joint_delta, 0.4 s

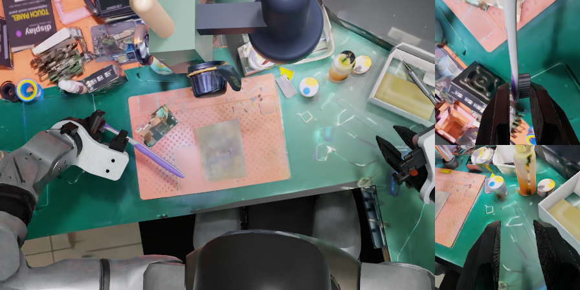R joints 21 -42 -48 -54 72 72 21, 186 -169 132, 65 50 -57, 48 -85 -21, 26. L joints 4 122 -29 -12 2 -20 -19, 209 290 72, 31 -8 -95, -80 52 -30, 14. Camera 154 -12 865, 3 13 -99, 0 -99 -13

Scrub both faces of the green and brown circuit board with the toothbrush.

R477490580503540478425499 L416494427405520570530486
